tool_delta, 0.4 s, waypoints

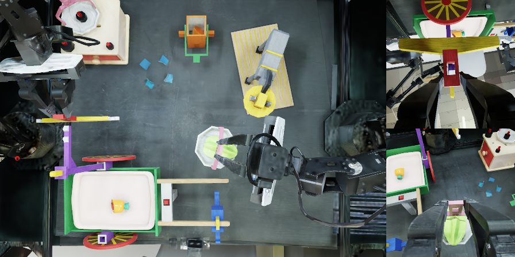R 48 550 -25, -85 50 16, 19 1 98, 18. L -267 557 47, 10 68 -72, 99 -12 2, 22. Camera 852, -1 100 3, 100 1 0

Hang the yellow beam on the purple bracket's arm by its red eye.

R500500500500500500487 L501503505501499498488
